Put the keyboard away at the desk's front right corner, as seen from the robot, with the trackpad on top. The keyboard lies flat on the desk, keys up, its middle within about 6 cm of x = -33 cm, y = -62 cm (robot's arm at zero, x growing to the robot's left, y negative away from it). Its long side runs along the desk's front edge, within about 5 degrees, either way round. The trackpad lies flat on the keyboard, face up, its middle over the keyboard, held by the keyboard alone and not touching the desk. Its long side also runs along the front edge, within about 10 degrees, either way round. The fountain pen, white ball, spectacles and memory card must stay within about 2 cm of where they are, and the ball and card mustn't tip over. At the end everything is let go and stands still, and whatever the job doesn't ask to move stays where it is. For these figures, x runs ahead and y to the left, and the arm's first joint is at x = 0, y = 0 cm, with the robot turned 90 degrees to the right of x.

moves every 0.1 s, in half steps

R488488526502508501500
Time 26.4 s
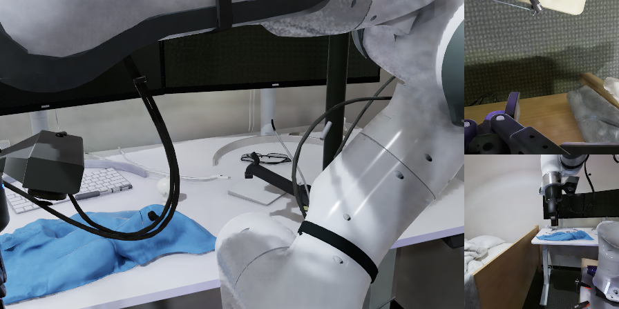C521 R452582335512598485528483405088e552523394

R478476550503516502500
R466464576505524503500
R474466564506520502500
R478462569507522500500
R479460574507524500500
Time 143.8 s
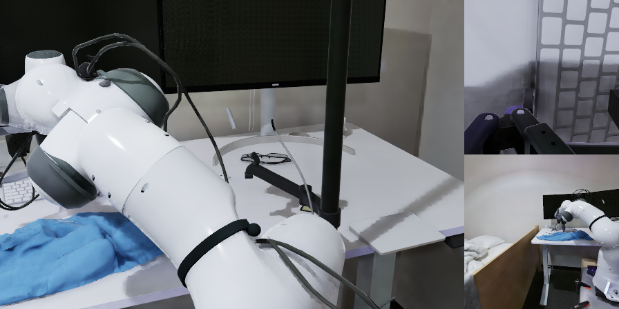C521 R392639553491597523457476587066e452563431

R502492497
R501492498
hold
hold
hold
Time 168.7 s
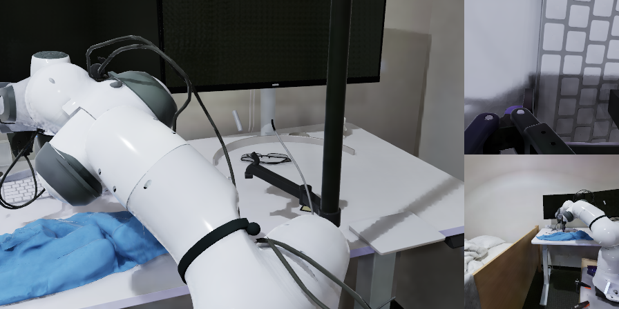C521 R391640554487597520454476586066e454564435

R497488534511500502500
R498486532511500502500
R498486532513500499500
R498484532515500495500
R498484532519500493500
R498482532521500490500
R498482532522500488500
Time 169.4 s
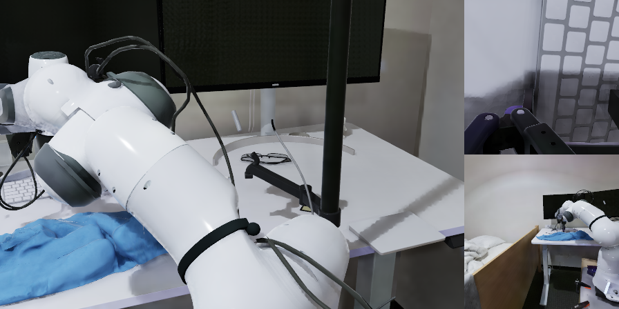C521 R390640554488597521453476585066e454565434

R498482532524500489500
R498482532524502489500
R498480532524502489500
R500480533524504489500
R499480535524504489500
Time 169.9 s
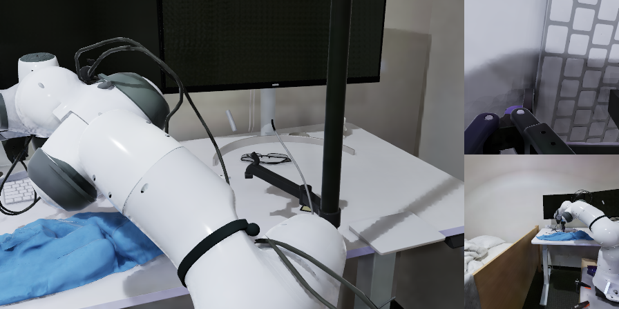C521 R390640554493596526450474583066e452565432

R499480535525504490500
R499480535525504490500
R499480535525504490500
R500480533525504490500
R500480533525504490500
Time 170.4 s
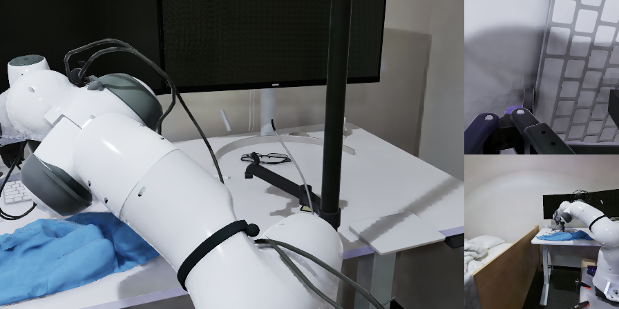C521 R390640554497595530448473581066e450565430

R500478533527504491500
R500478533527504491500
R500478533527504491500
R500478533525502490500
R500478533525502490500
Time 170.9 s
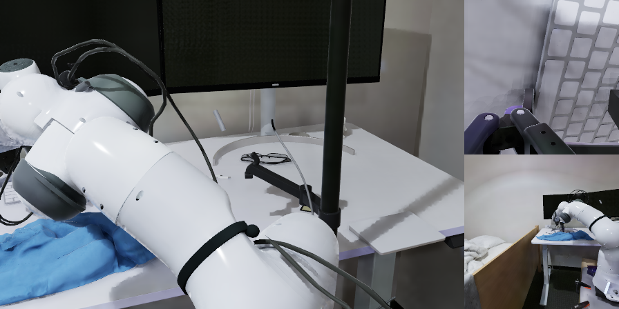C521 R390639554501593536447470579066e448565427

R500478533525502490500
R500478533525502490500
R501478532525502490500
R500478533527502491500
R500478533524502492500
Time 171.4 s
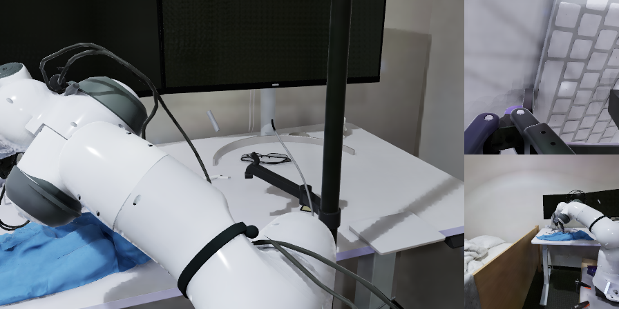C521 R390639554505591541445468577066e446566424

R500478533520502494500
R502480534519504496500
R502480534518504497500
R502480534518504497500
R500480533515502498500
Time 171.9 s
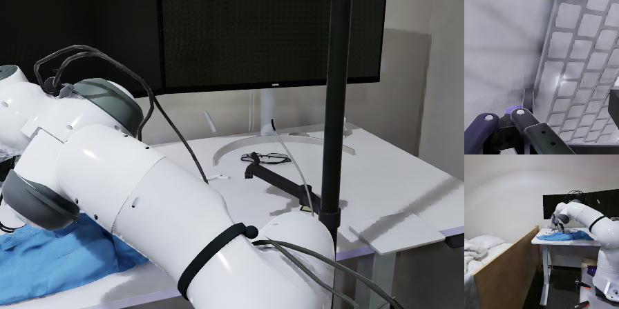C521 R390639554507590543445467577066e446566423

R500480533515500498500
R500480533514500500500
R500480533514500500500
R501480532514500500500
R501480532514500500500
R501480532514500500500
R501480532514500500500
R501480532514500500500
R501480532514500500500
R503486518509500501500
R503488507504500500500
R505492496502500501500
R504492493
R505492492
R506490490
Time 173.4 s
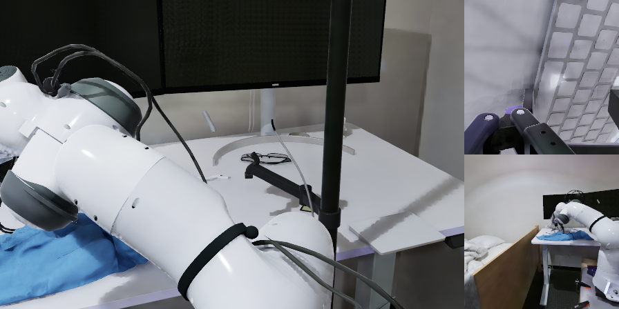C521 R390639554507589544445466576066e445566422

R505492489497500501500
R505492489
R503494488490502505500
R503494488486504510500
R503496488479504515500
R505498489475504517500
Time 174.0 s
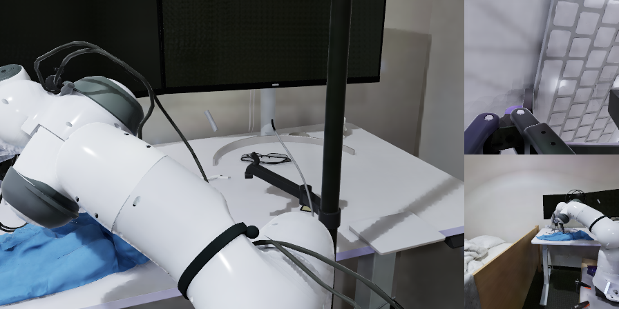C521 R390639554504591542448466578066e446565423

R502498489472504518500
R501498491471502520500
R499500490472502518500
R500502493474500519500
R501502491474500519500
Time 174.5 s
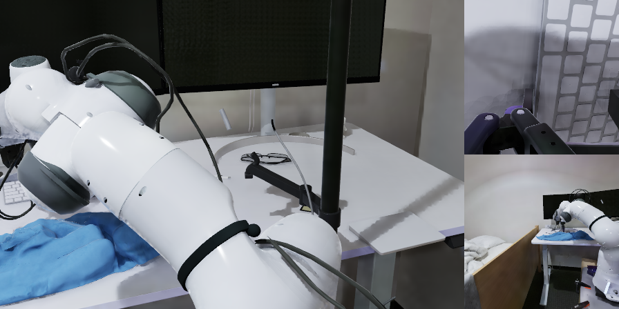C521 R391640554495595530455471584066e450564429

R501504491475500517500
R503504492480498513500
R503502492486498508500
R503502492489496502500
R503504492492496502500
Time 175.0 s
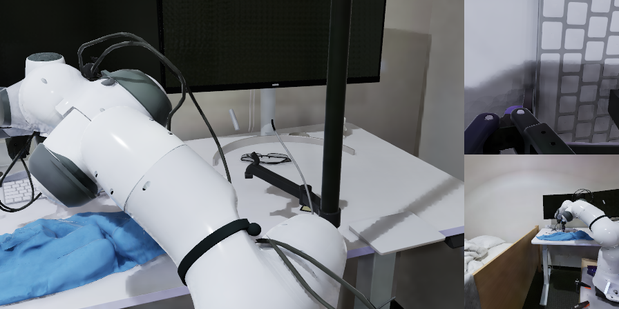C521 R391640554489597524458474587066e453563432

R503504492493496500500
R503504492493496500500
R503504492493496500500
R503504492493496500500
R503504492493496500500
R503504492493496500500
R502504494
R500502496
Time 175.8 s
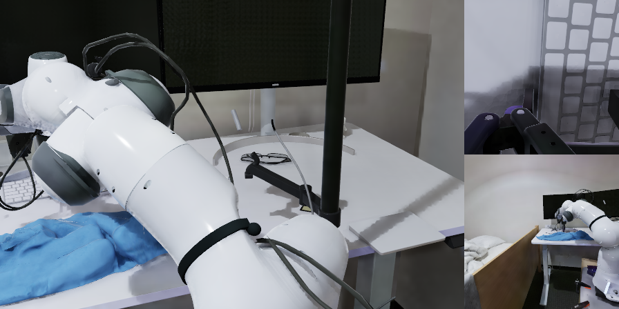C521 R391640553489597521456476587066e454564433

hold
hold
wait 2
R497502505
R496500510
R493500515
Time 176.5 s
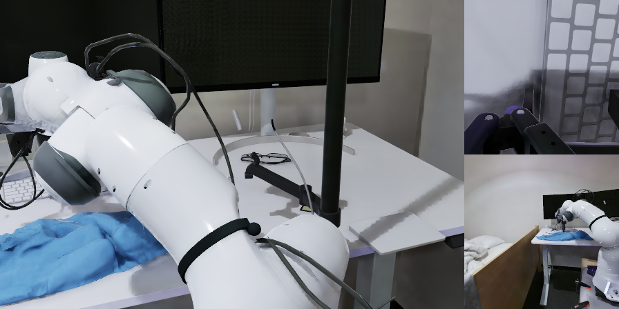C521 R391641553489597519456478587066e454564434

R493500519
R491498522506502502500
R490498527508502503500
R489496529511502502500
R487494532511502502500
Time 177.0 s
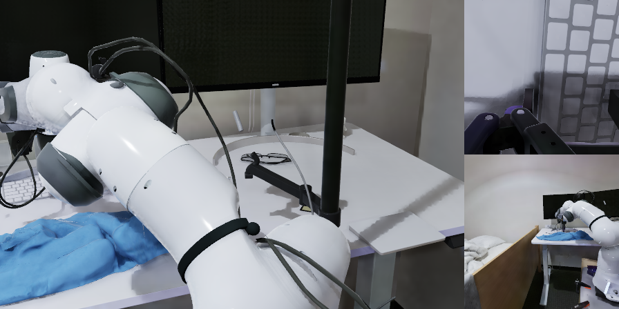C521 R391641553488598518455478587066e455565435

R487490532512502503500
R487488535514502504500
R490484531514502504500
R490482531514502504500
R491480530514502504500
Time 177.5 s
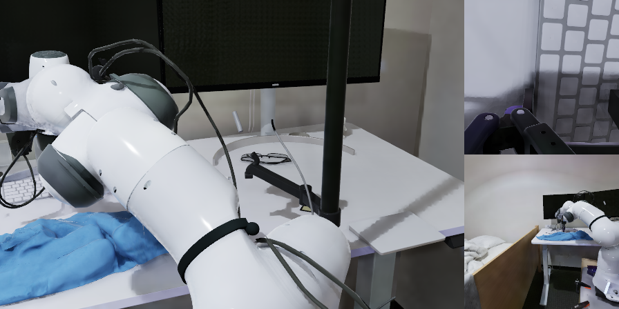C521 R391641554488597519455477586066e455566436

R491478530514502504500
R491478530514502504500
R491478530514502504500
R489478529514500504500
R489478529515498502500
R490478527516498501500
R490476527518496497500
R490476527518494495500
R490476527520494491500
R490476527521492490500
R490476527521492490500
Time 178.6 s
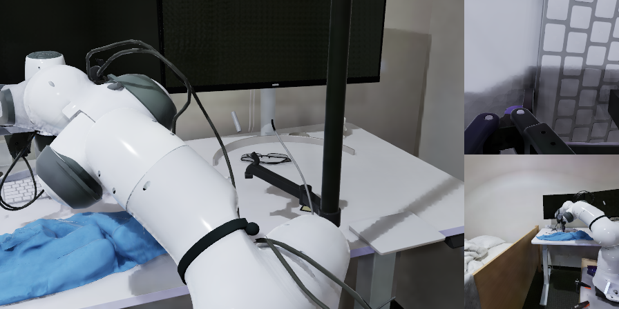C521 R390640554490597521452477585066e454566435

R490476527521492490500
R490476527521492490500
R490476527521492490500
R490476527522492488500
R490474527524494489500
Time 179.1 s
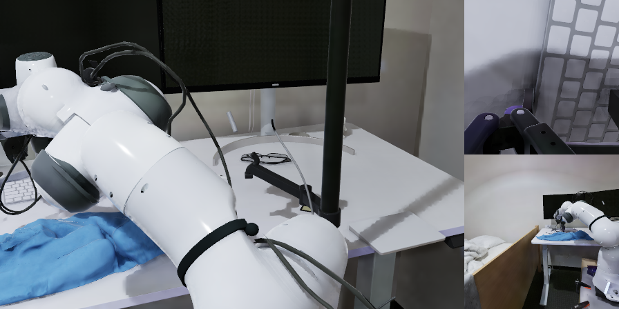C521 R390640554495597524447477582066e453566433

R490474527525494490500
R490472527527494491500
R490472527530492490500
R490472527531492492500
R490470527530492493500
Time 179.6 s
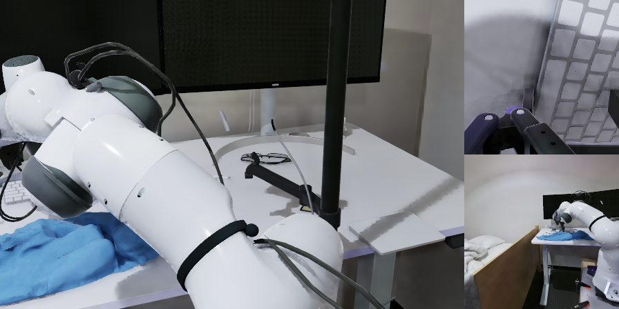C521 R390640554500595531443474578066e450566430

R491470525530492493500
R491470525531492496500
R491470525531490496500
R491470525532490499500
R491470525532488499500
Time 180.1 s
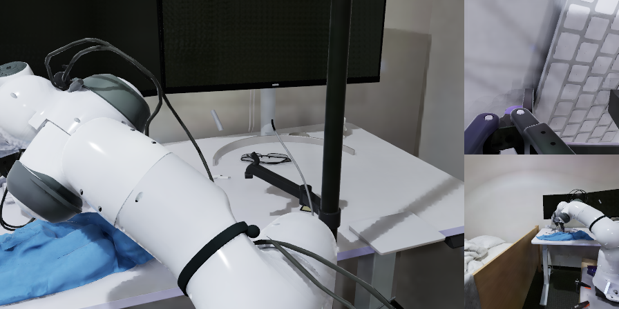C521 R390639553503592540440470574066e447564424

R491470525532488499500
R491470525532488499500
R491470525533486497500
R492470523533486497500
R492468523533486497500
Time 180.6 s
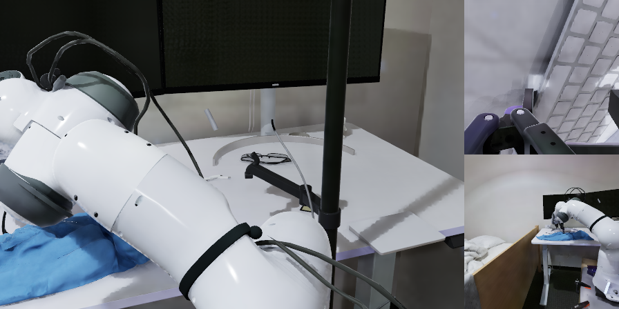C521 R389638553503587550436463568066e445562419

R492470523532486499500
R492470523532486499500
R494470525526488500500
R494472525522490500500
R493472526517492499500
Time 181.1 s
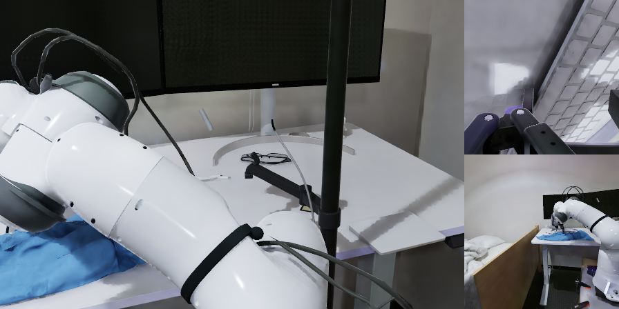C521 R389638553501582557433458562066e443562414

R495474527514492500500
R495474527514494500500
R495474527514494500500
R495474527514494500500
R495474527514494500500
R495474527514494500500
R495474527514494500500
R495474527514494500500
R495474527514494500500
R495474527514494500500
R495474527514494500500
R495474527514494500500
R492478528514498500500
R489480529515500498500
R488482530515502498500
R488484530515502498500
R489484533515506498500
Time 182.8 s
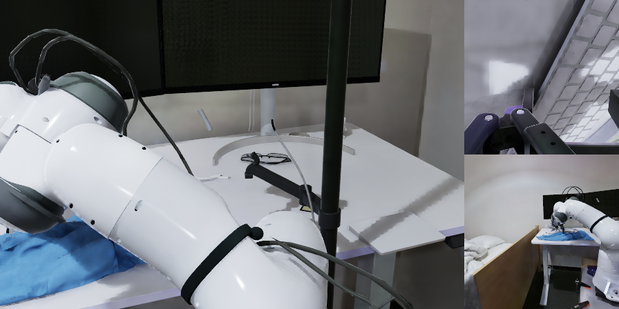C521 R389638553502582558433458562066e443562414

R489484533514510500500
R490484534514514500500
R490484534513516499500
R490484534513516499500
R490486534512516496500
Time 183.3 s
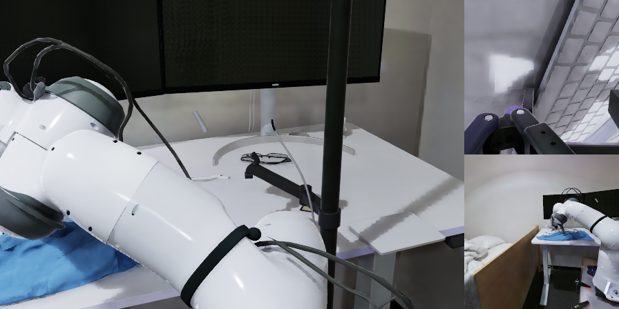C521 R389638553506581558439457566066e442564414

R490486534514516497500
R490486534514516497500
R490486534513516499500
R490486534513516499500
R490486534513516499500
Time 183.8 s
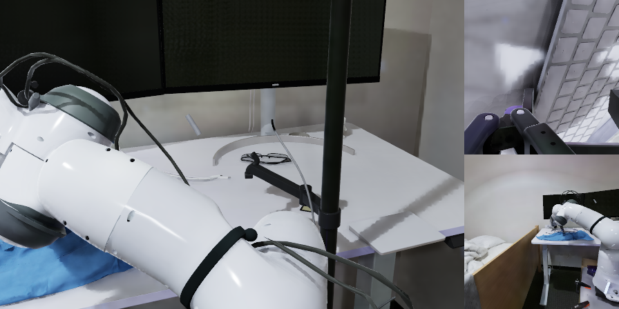C521 R390638554512581557445457572066e441567414

R490486534513516499500
R490486534513516499500
R490486534513516499500
R490486534513516499500
R490486534513514499500
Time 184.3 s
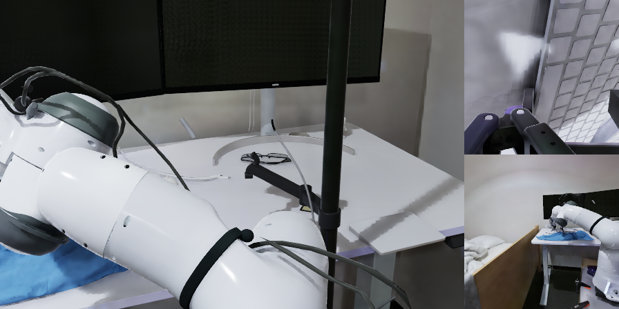C521 R391638554518581556452457577066e440570416

R490486534513514499500
R490486534514514497500
R490486534514516497500
R490484534514516497500
R490484534517512499500
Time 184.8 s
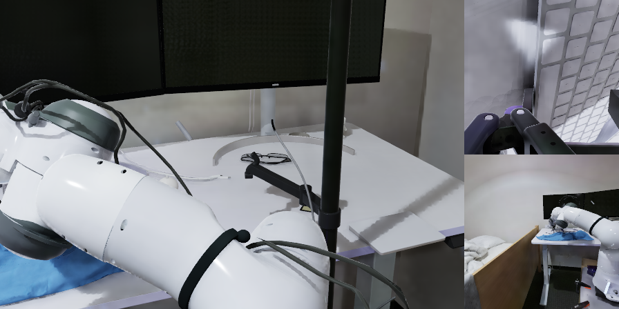C521 R391638554524581554459458581066e440573418

R489482533522510500500
R489480533526506500500
R489480533529506499500
R489478533531504500500
R490478531531504500500
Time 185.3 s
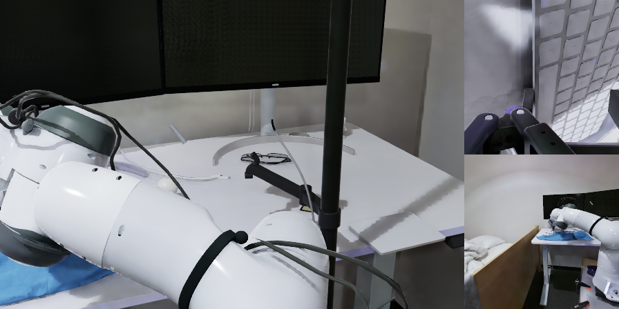C521 R392637554528577557463454581066e439575417

R490478531532504502500
R490478531532502502500
R488478530532502502500
R488478530532502502500
R487478532528500501500
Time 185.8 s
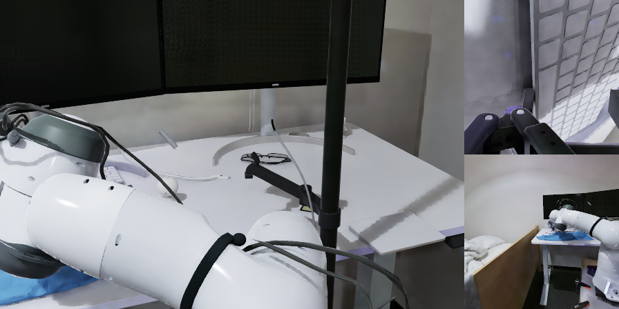C521 R392636554531572562465448578066e438577414

R487480532525498502500
R487480532521498504500
R489482533519496503500
R489482533518496505500
R489482533518496505500
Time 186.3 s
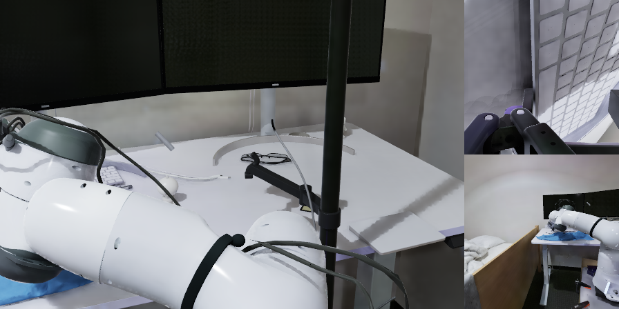C521 R392636554531571564465446577066e437578413

R489482533517496504500
R489482533517496504500
R489482533517496504500
R489482533517496504500
R489482533517496504500
R489482533517496504500
R489482533517496504500
R489482533517496504500
R489482533517496504500
R488482530519498507500
R489482529521498508500
R489480529524500511500
R489480529526500512500
R489480529527500510500
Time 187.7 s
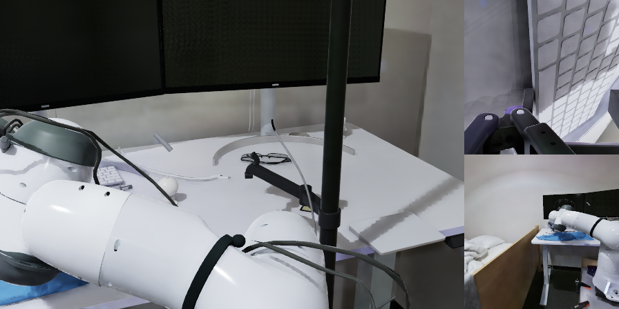C521 R392636554531569566468443575066e436578411

R489480529527500510500
R490482527527500510500
R490482527527500510500
R490482527527498513500
R490482527526496514500
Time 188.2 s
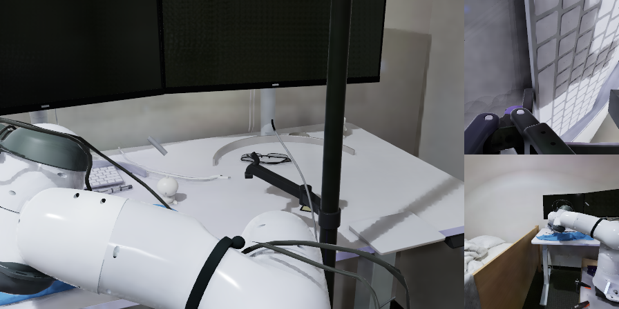C521 R392635554530565570471436572066e435579407

R490482527524494518500
R490484527523494519500
R490484527521494518500
R490484527520494520500
R490484527520494520500
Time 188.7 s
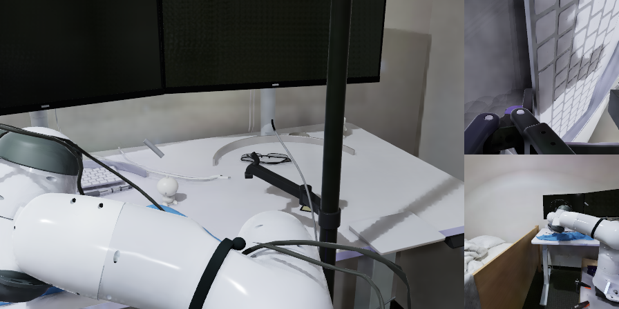C521 R392635554524562574474431567066e434579404

R500500500500500500500
hold
R493506503
R493506503
R490502508499498502500
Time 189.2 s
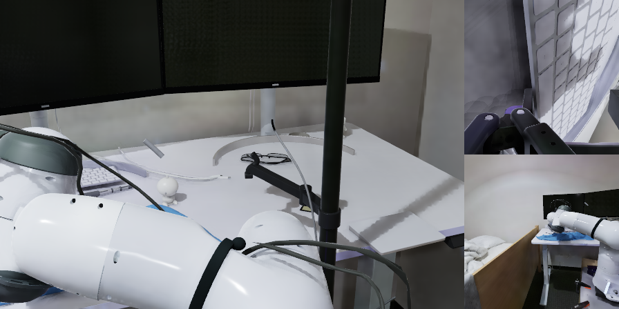C521 R392635554523562575474430566066e434579404

R486500515501496506500
R485498516502492511500
R485496519503490514500
R483496520503486518500
R485496516502484520500
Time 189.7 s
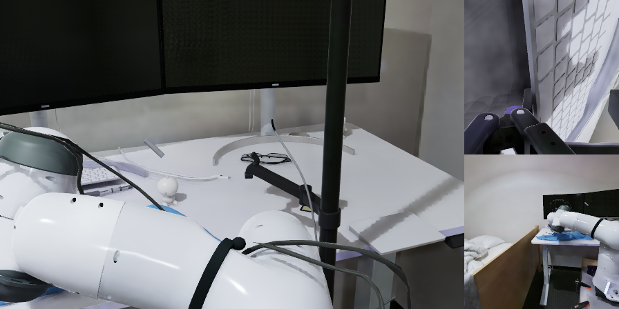C521 R391635556518561577475427564066e434579404

R486494510499484521500
R489494502497484519500
R489494495495484518500
R488494492494482517500
R489494491494482517500
